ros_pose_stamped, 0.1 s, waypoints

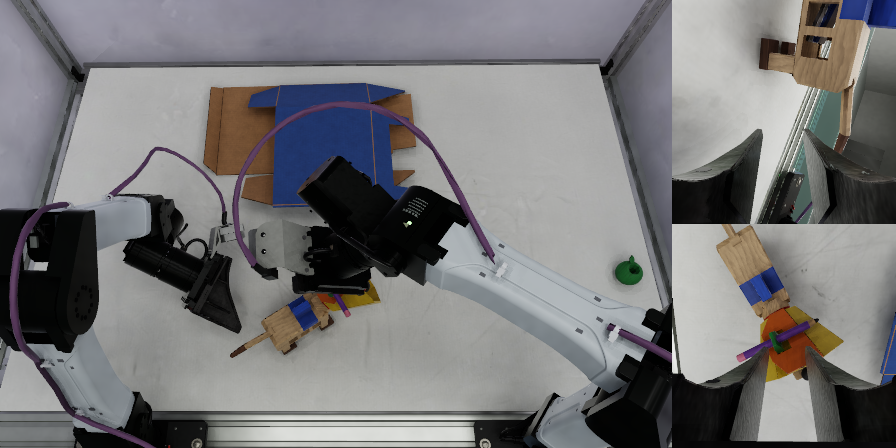R 213 19 188, 4 54 -84, 99 9 11, 31. L 183 173 48, -31 -82 -47, -33 -37 87, 34. Camera -25 -3 869, 42 1 -91, 0 -100 -1
right_pose: {position: {x: 0.2127, y: 0.0194, z: 0.1878}, orientation: {x: -0.635, y: -0.718, z: -0.226, w: 0.171}}
right_gripper: {position: 0.0308}
left_pose: {position: {x: 0.1835, y: 0.1733, z: 0.0478}, orientation: {x: 0.827, y: -0.231, z: -0.047, w: 0.510}}
left_gripper: {position: 0.0337}

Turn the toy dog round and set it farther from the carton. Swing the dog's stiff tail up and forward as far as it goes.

right_pose: {position: {x: 0.1994, y: 0.0211, z: 0.1864}, orientation: {x: -0.566, y: -0.781, z: -0.175, w: 0.198}}
right_gripper: {position: 0.0316}
left_pose: {position: {x: 0.1657, y: 0.1698, z: 0.0529}, orientation: {x: 0.819, y: -0.208, z: -0.084, w: 0.528}}
left_gripper: {position: 0.0340}
